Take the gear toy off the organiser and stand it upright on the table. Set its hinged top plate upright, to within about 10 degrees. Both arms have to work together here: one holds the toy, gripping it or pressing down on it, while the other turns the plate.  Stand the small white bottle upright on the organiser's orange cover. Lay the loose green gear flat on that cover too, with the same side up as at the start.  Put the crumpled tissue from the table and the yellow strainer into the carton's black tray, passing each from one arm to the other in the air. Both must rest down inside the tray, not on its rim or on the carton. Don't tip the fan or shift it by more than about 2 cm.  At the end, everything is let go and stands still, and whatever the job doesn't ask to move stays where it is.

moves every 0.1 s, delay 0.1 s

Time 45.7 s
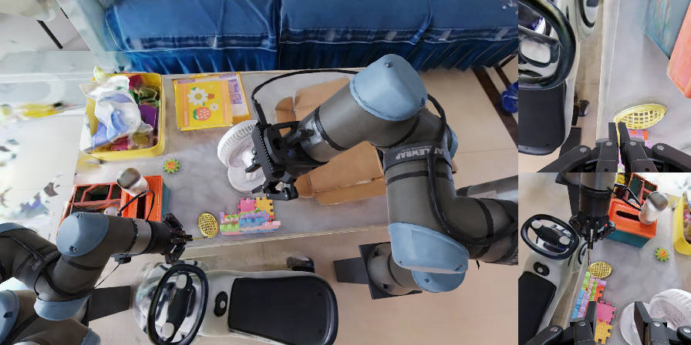C567 R510625294451587495469487594041 L468690273541591509479500598005

R492501498 L495464506
R484501497499501499500 L494452509
R463502494498502498500 L495440514
R448503492496502497500 L497440516
R437505490496502497494 L500437520
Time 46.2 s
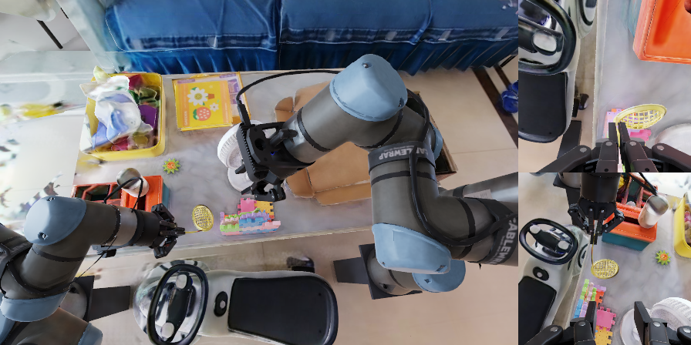C567 R498626293453588494470490595041 L466668277541591509479500598005

R437505489495503497494 L501437521
R452503491497502498494 L501438522
R468502494497501499500 L501440521
R487501497 L501454516
R494500498 L501468511
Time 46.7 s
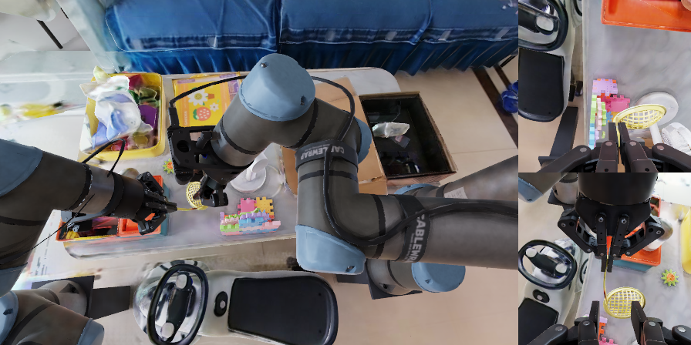C567 R479628290455589491473496596035 L466641286541591509479500598005

L500487505
L500494503
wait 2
R497505499
R495510499
R488525497
